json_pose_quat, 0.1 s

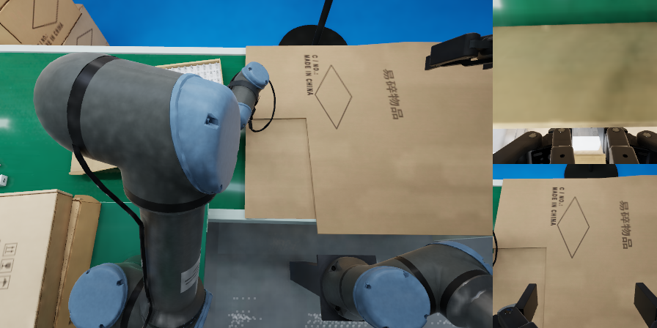R 374 -337 435, 48 0 -88, 2 -100 1, 87. L 510 150 -41, -7 57 -82, -99 -12 0, 24. Camera 80 -3 768, 33 1 -94, 1 -100 0
{"right": {"position": [0.374, -0.337, 0.435], "rotation": [0.001, 0.969, 0.009, 0.248], "gripper": 0.087}, "left": {"position": [0.510, 0.150, -0.041], "rotation": [0.199, -0.715, 0.632, 0.223], "gripper": 0.024}}

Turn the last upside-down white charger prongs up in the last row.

{"left": {"position": [0.509, 0.151, -0.044], "rotation": [0.214, -0.707, 0.630, 0.241], "gripper": 0.000}}
